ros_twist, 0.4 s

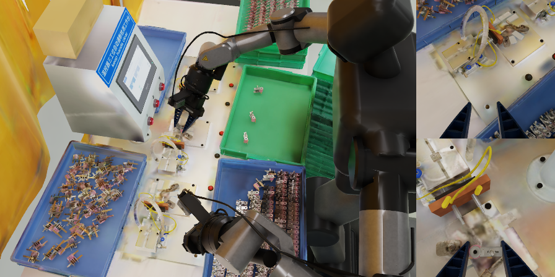R 529 -154 25, 29 49 -82, 87 -50 0, 35. L 390 290 172, 51 -35 -79, -57 -82 0, 28. Camera 271 727 1192, 11 -58 -80, -98 -18 0

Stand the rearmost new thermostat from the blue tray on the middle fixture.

right_twist: {linear: {x: 0.001, y: -0.003, z: 0.003}, angular: {x: 0.00, y: -0.01, z: 0.01}}
right_gripper: {position: 0.046}
left_twist: {linear: {x: 0.000, y: 0.000, z: 0.000}, angular: {x: 0.00, y: 0.00, z: 0.00}}
left_gripper: {position: 0.029}
